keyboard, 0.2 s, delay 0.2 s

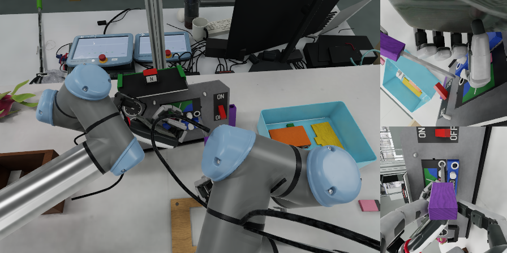R 64 611 298, -37 35 86, 8 93 -35, 36, tips -6 79 237, -4 136 227, -24 81 150, -42 83 144, -64 89 139. L -31 651 467, 61 13 78, 29 88 -38, 0, tips 8 114 218, 3 129 218, 19 91 151, 38 92 152, 53 88 141. Camera 794, 0 85 53, 100 -1 0

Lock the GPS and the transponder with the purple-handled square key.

R> a1 f2 w7 x36
